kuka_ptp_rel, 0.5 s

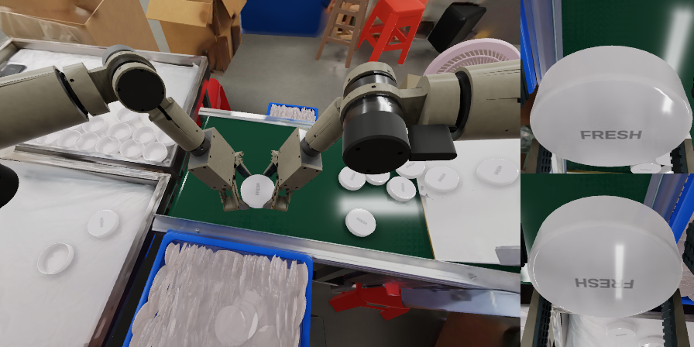R joints 23 99 162 69 95 -51 -12, 527 -16 164, 1 37 -93, -100 1 0, 74. L joints -35 95 11 -52 63 -67 38, 527 32 158, -2 -38 -93, 100 -2 -1, 74. Base. Head 0 60. Camera 302 -1 637, 50 0 -87, 0 -100 0

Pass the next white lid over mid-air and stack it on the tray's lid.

R: PTP_REL {A1 0.00, A2 -0.01, A3 -0.04, A4 0.00, A5 -0.01, A6 -0.08, A7 0.07}
R: GRIP(55.6)
L: PTP_REL {A1 -0.36, A2 1.04, A3 0.05, A4 1.46, A5 -0.58, A6 -0.59, A7 0.34}
L: GRIP(55.7)
